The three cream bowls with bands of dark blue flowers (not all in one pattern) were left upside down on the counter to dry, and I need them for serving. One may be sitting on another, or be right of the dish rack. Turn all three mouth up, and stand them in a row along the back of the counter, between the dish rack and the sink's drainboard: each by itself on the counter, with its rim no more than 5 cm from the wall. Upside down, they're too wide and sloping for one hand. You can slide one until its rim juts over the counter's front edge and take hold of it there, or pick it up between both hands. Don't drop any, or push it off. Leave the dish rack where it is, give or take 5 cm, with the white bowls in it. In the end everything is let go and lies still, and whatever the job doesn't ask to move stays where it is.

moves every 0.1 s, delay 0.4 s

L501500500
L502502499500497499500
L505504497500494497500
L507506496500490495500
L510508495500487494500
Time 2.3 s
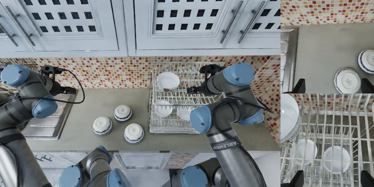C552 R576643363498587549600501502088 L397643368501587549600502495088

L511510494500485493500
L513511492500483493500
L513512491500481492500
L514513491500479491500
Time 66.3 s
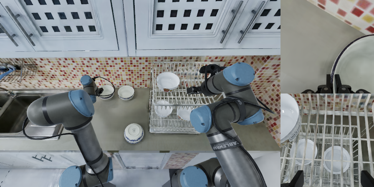C552 R576643363498587549600501502088 L402735436497594534587486546008

L500501500500500500520
L500500500500500500520
L500500500500500500510
hold
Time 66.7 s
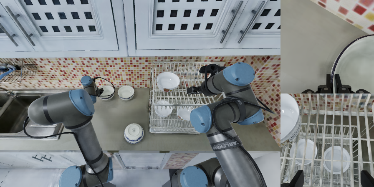C552 R576643363498587549600501502088 L402737436497594533587486547008

hold
hold
hold
hold
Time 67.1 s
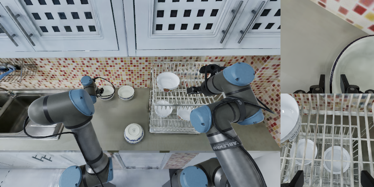C552 R576643363498587549600501502088 L402737436497594533587486547028

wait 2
L500495498500500500540
L500489496500500500540
L500484495500500500540
L500483495500500500540
L500483495500500500534
L500483495500500500522
L499485495500500500510
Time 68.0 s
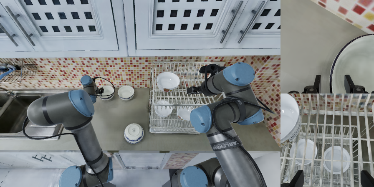C552 R576643363498587549600501502088 L402735435497594533587487547047

L499485497
L499485499
L499489501
L499494501
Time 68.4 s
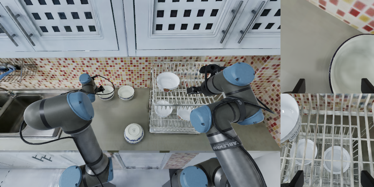C552 R576643363498587549600501502088 L403730433497594533588487546088

L499498501
L499498501
L499498501
hold
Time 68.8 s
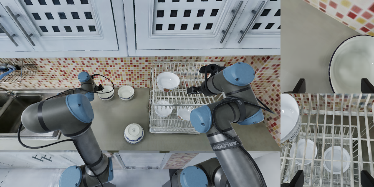C552 R576643363498587549600501502088 L403725432497595533588487546087

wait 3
L505499498500499499500
L519496493500497497500
L539492485500494493500
L557488476499491489500
L568486468498488486500
L575485460497487485500
